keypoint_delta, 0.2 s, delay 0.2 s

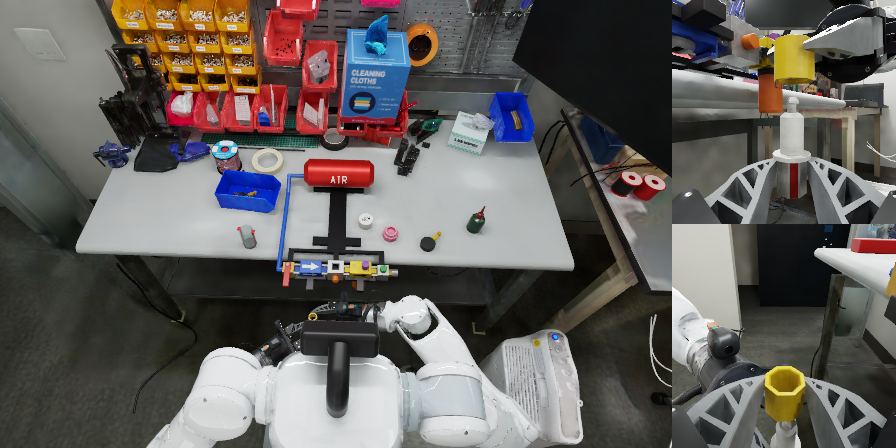R -55 1082 417, -93 34 11, 11 0 99, 23. L -53 1159 421, 82 -20 53, 54 0 -84, 18. Camera 1061, 1 83 56, 100 -1 0

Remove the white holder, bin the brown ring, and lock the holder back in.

R502516502502500523497500478 L500500500490500515510500485
